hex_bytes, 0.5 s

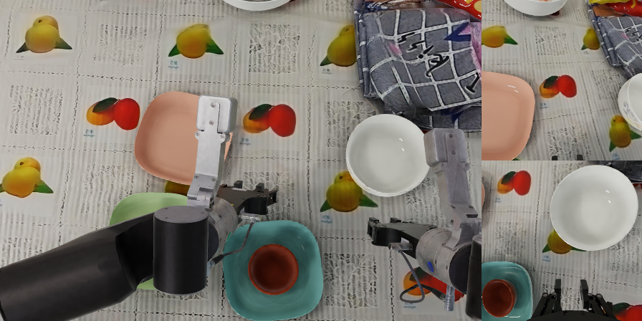R 203 886 162, -22 89 39, 97 23 4, 25. L 10 899 216, 30 83 47, 95 -24 -18, 25. Camera 981, 0 96 28, 100 0 0

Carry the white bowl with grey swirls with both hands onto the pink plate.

9A39EA83C6F892595DA2492CAF794185E86B874A2D
